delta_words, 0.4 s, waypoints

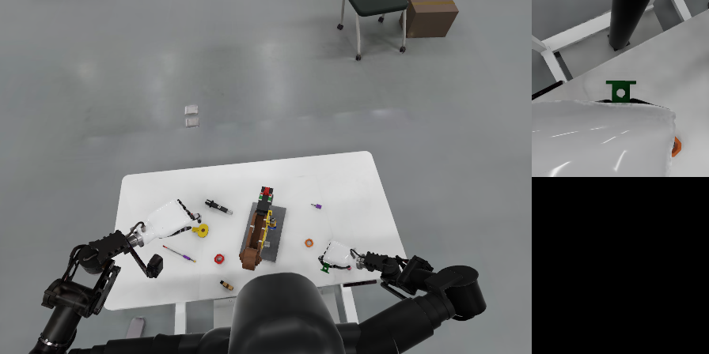R 206 1163 279, -22 94 -27, -92 -11 37, 19, tips -57 135 183, -64 173 195, -55 135 143, -77 133 138, -98 136 136. L -221 808 307, 31 93 20, 83 -37 42, 25, tips 24 135 191, 31 178 202, 30 137 150, 52 135 148, 72 138 148. Camera 1229, -2 87 50, 100 2 0

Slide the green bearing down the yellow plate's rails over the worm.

R left 67 up 80 away 20 tipaway 8 ccw 1 tipleft 15 close 19 L right 37 down 24 away 14 tipnear 23 cw 1 tipright 22 open 7t500500500i500501500
